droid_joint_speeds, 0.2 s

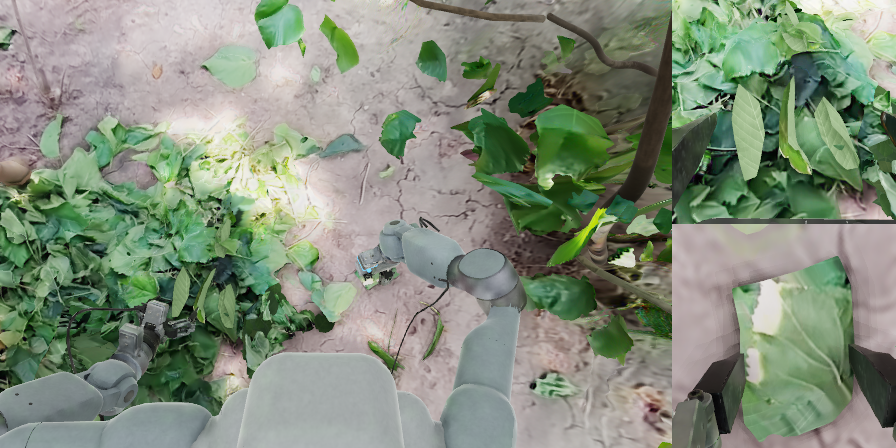R joints -1 72 -91 51 18 -6 -39, 474 -134 22, 0 11 -99, 91 40 4, 63. L joints 42 7 59 -117 -69 -22 -16, 320 372 263, 72 -19 -66, -26 -97 0, 101. Camera 40 -5 1561, 36 0 -93, 2 -100 1

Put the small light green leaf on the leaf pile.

[0.29, -0.22, 0.03, 0.54, 0.02, -0.24, -0.10, 0.77, 0.00, 0.00, 0.00, 0.00, 0.00, 0.00, 0.00, 0.00]
